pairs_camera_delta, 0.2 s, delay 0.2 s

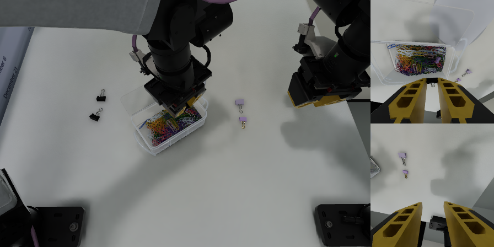R 233 -41 490, -14 51 85, 97 -9 21, 37. L -3 -37 519, 11 44 89, 75 -62 22, 19. Camera 513, 0 -48 -88

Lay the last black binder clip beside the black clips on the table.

R: position x=-22 y=-2 z=+2 rotation rx=+2.1 ry=-4.9 rz=-8.9 grip=-14 | L: position x=-31 y=-3 z=-15 rotation rx=+0.8 ry=+3.3 rz=+6.3 grip=-5
